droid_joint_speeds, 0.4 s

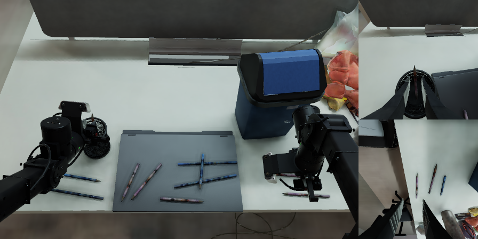R joints 0 104 87 -72 9 -88, 345 -324 114, -1 -17 -99, 100 -1 0, 38. L joints -7 96 52 16 2 -1, 474 256 119, 86 -12 -49, -10 -99 6, 25. Camera -4 -2 856, 57 0 -82, 5 -100 3

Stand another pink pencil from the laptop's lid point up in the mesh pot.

[0.00, 0.00, 0.00, 0.00, 0.00, 0.00, 0.56, -0.02, -0.32, -0.07, -0.30, 0.00, 0.03, 0.71]
